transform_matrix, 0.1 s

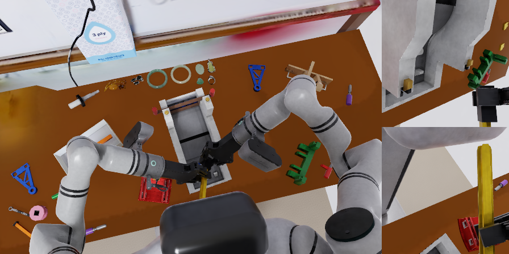R 221 -63 157, -21 63 -74, 52 71 46, 22. L 180 -42 180, -29 -78 -56, 21 -62 75, 20. Camera 118 7 975, 25 -6 -97, -22 -97 0
right matrix: -0.825 0.525 -0.208 0.221 0.295 0.715 0.634 -0.063 0.482 0.462 -0.745 0.157; gripper: 0.022
left matrix: 0.934 0.211 -0.288 0.180 -0.098 -0.623 -0.776 -0.042 -0.343 0.753 -0.561 0.180; gripper: 0.020

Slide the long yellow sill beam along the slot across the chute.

right matrix: -0.826 0.524 -0.208 0.221 0.294 0.715 0.635 -0.062 0.481 0.463 -0.744 0.157; gripper: 0.000
left matrix: 0.934 0.210 -0.288 0.182 -0.098 -0.624 -0.775 -0.035 -0.343 0.753 -0.562 0.184
